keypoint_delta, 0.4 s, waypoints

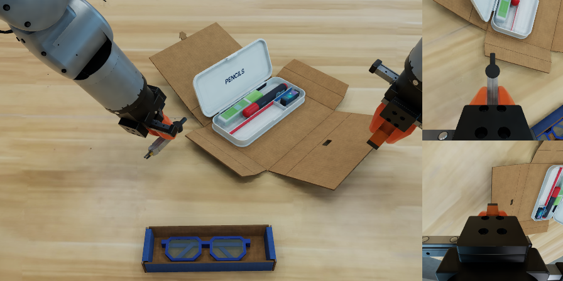R 227 362 360, -4 96 26, -72 -21 66, 17. L -77 429 429, 31 90 30, 86 -13 -50, 14. Camera 521, -1 72 69, 100 1 0

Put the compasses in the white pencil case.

R487497488487492528512497506 L526491501489502504512500488
